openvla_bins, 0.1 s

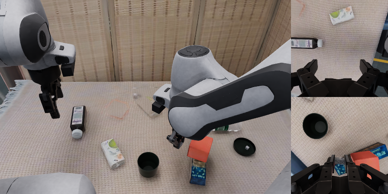R 109 142 693, 1 74 67, 60 -54 59, 19. L -265 26 649, 0 76 65, 18 64 -74, 85. Camera 725, 0 -75 -66

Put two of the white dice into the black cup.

117 130 126 128 128 128 1 128 128 128 128 128 128 254
